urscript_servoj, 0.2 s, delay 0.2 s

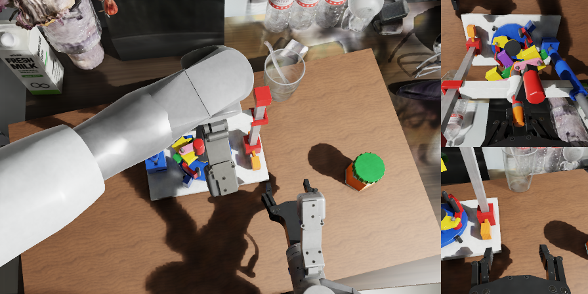R joints -6 40 -59 -117 38 -3 -69, 357 -161 127, 90 -12 -41, -13 -99 0, 68. L joints -120 5 123 -82 -12 -18 -62, 476 -19 304, 27 2 -96, -3 100 2, 16. Camera 169 19 1042, 31 -7 -95, -23 -97 0
servoj([-0.1073, 0.7027, -1.0348, -2.0380, 0.6682, -0.0524, -1.1975]) # right
rq_move(17) # right
servoj([-2.0983, 0.0791, 2.1477, -1.4274, -0.2008, -0.3082, -1.0873]) # left
rq_move(198) # left

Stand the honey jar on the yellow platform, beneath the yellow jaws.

servoj([-0.4377, 0.9561, -0.8726, -2.0646, 0.5488, -0.4019, -1.1741]) # right
rq_move(10) # right
rq_move(239) # left
